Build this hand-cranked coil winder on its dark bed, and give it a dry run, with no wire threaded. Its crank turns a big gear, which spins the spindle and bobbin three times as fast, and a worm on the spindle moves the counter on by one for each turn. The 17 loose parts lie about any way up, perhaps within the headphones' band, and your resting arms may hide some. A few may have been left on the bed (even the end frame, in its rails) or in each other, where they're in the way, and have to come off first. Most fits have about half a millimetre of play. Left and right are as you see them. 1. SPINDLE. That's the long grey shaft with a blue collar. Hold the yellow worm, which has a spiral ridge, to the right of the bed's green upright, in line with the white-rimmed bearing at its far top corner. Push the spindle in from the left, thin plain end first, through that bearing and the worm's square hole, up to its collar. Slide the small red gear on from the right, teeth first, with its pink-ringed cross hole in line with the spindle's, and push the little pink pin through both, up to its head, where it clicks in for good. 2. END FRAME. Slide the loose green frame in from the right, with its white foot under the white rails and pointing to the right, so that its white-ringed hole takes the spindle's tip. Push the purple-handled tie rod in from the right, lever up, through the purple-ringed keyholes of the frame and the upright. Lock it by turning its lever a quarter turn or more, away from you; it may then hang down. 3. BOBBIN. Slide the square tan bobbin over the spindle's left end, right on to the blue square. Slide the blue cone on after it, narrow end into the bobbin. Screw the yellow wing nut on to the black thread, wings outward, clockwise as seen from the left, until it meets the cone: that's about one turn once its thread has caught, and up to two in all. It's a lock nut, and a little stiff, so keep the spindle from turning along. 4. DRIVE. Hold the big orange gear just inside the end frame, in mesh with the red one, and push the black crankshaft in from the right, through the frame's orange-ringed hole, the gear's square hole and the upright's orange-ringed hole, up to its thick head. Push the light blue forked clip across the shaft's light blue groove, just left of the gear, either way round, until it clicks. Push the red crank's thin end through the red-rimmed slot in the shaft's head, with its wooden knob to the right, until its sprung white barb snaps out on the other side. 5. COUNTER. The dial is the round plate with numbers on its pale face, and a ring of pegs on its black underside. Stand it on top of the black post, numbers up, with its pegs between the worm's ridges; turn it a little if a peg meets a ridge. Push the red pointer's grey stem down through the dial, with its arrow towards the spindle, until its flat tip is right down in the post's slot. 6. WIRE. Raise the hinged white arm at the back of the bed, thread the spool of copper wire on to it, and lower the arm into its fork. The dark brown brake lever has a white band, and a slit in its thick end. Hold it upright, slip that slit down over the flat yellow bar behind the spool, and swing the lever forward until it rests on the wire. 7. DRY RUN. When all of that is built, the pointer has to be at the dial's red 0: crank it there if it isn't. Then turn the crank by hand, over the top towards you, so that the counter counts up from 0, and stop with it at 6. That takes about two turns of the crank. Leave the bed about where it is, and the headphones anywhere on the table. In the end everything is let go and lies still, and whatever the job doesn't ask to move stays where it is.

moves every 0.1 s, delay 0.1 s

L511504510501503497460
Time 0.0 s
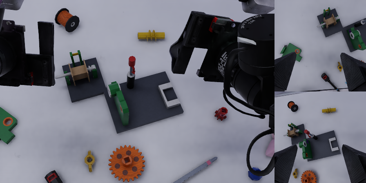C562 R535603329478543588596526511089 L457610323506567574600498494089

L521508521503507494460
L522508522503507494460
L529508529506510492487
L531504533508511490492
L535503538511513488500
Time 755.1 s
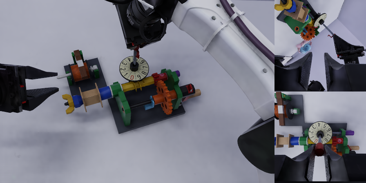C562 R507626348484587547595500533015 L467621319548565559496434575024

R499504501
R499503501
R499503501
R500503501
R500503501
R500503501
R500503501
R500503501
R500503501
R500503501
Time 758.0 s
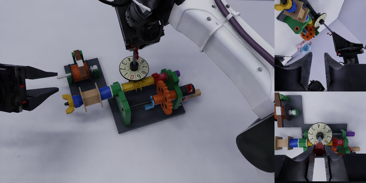C562 R507629349485587547595499532015 L467621319548565559496434575024

R501505499
hold
R501499498
R501495498
R501494498
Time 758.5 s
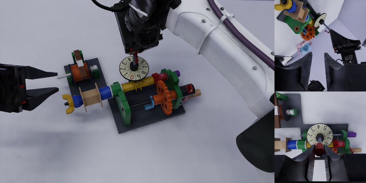C562 R507632349486588546595499532015 L467621319548565559496434575024

R502494498
R502494498
R502494498
R501494498
R501495499
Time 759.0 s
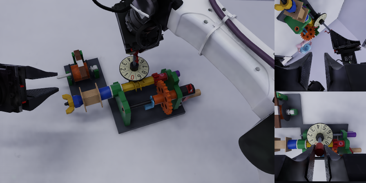C562 R507632349485587547595499532015 L467621319548565559496434575024

hold
R500502500
R500504500
R500503500
R500503500
R500503500
R500503500
R500503500
R500503500
R500503500
R500503500
R500503500
R500503500
R500503500
R500503500
R500503500
R500505500
R500507500
R500509500
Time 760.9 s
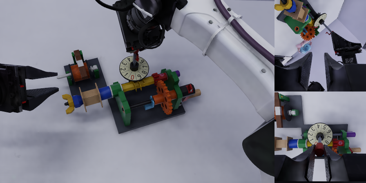C562 R507630349484587548595500532015 L467621319548565559496434575024

R500509501
R499508501
R499507501
R499503500
R499501500
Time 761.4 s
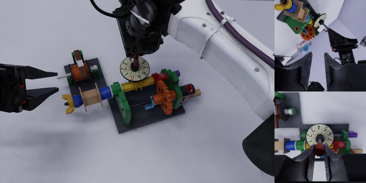C562 R508635349486588546595499531015 L467621319548565559496434575024

R499501500
R499502499
R499502499
R499497499
R499495499502499502490
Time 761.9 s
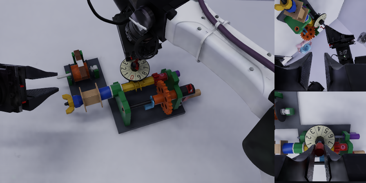C562 R508639349486588546595498531015 L467621319548565559496434575024

R499497499
R500500500500500500490
hold
hold
hold
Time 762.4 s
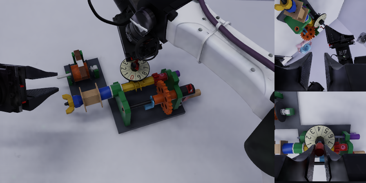C562 R508639349486588546595499531015 L467621319548565559496434575024

hold
R500498500
R499498500
R498498500
R498498500
R498498500
R498498499
R498498499
R498498499
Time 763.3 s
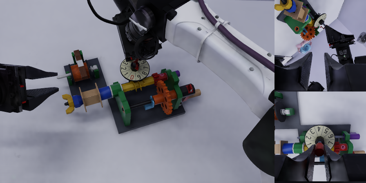C562 R508639349486588546595498531015 L467621319548565559496434575024

R498498500
R498498500
R498498499
R498499499
hold
hold
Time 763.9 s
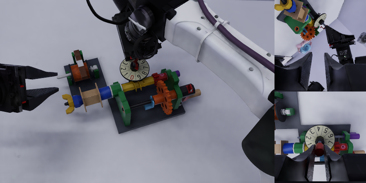C562 R507639349487588546595498531015 L467621319548565559496434575024

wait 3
R499499501
R498499501
R498499501
R497499501
R498501501
R499502501
R500502500
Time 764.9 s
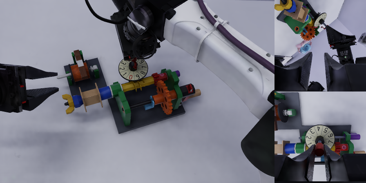C562 R507638349486588546595499531015 L467621319548565559496434575024

hold
hold
hold
hold
hold
hold
